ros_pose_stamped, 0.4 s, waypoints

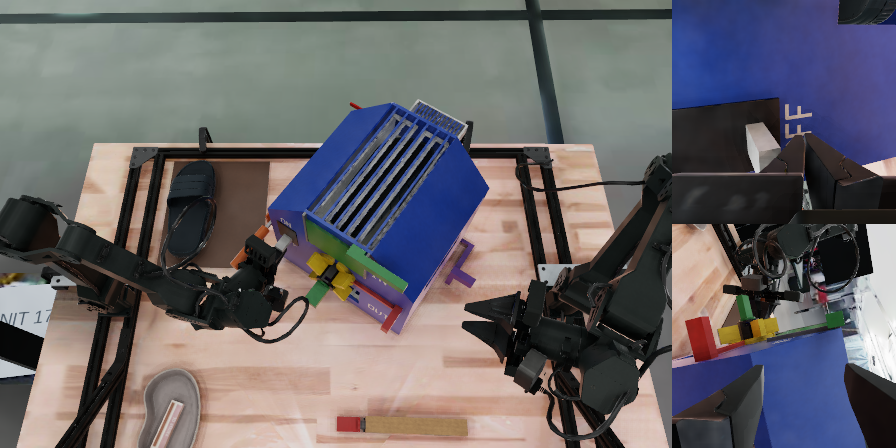R -103 -196 290, 33 93 -18, 31 7 95, 42. L 65 112 137, 77 -54 -34, -27 21 -94, 0. Camera -299 -2 1020, 43 1 -90, 1 -100 -1
right_pose: {position: {x: -0.1026, y: -0.1958, z: 0.2896}, orientation: {x: 0.232, y: 0.732, z: 0.640, w: 0.020}}
right_gripper: {position: 0.0418}
left_pose: {position: {x: 0.0655, y: 0.1122, z: 0.1365}, orientation: {x: -0.371, y: 0.729, z: -0.508, w: 0.268}}
left_gripper: {position: 0.0000}

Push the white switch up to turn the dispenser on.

right_pose: {position: {x: -0.1024, y: -0.1955, z: 0.2892}, orientation: {x: 0.233, y: 0.732, z: 0.640, w: 0.021}}
right_gripper: {position: 0.0423}
left_pose: {position: {x: 0.0644, y: 0.1129, z: 0.1592}, orientation: {x: -0.375, y: 0.727, z: -0.510, w: 0.267}}
